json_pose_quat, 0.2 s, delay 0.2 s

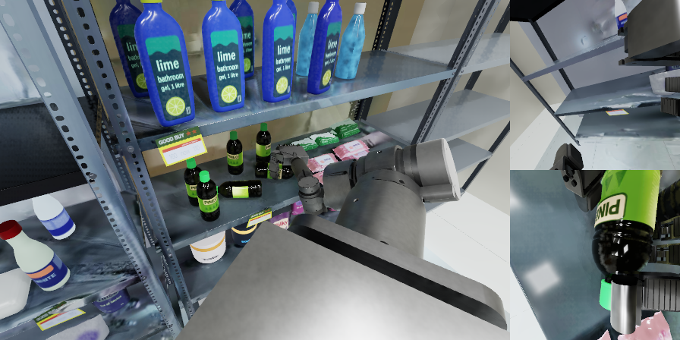R 353 -782 37, 25 12 -96, -9 99 10, 63, tips -59 -54 144, -77 -130 143, -49 -141 138, -6 -89 62. L 444 392 -49, 83 33 -45, 32 -94 -11, 129, tips -62 47 147, -95 192 126, -74 219 119, -11 105 32. Base. Head -59 38. Camera 27 -49 655, 41 -68 -61, -85 -52 0
{"right": {"position": [0.353, -0.782, 0.037], "rotation": [0.128, -0.040, 0.989, 0.056], "gripper": 0.063, "thumb": [-0.059, -0.054, 0.144], "index": [-0.077, -0.130, 0.143], "middle": [-0.049, -0.141, 0.138], "ring": [-0.006, -0.089, 0.062]}, "left": {"position": [0.444, 0.392, -0.049], "rotation": [0.131, -0.843, -0.112, -0.509], "gripper": 0.129, "thumb": [-0.062, 0.047, 0.147], "index": [-0.095, 0.192, 0.126], "middle": [-0.074, 0.219, 0.119], "ring": [-0.011, 0.105, 0.032]}, "base": [0.000, 0.000, 0.000], "head": [-1.030, 0.659]}

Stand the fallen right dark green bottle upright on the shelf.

{"right": {"position": [0.348, -0.779, 0.045], "rotation": [0.114, -0.041, 0.991, 0.057], "gripper": 0.013, "index": [-0.077, -0.129, 0.143], "ring": [-0.006, -0.090, 0.063]}}
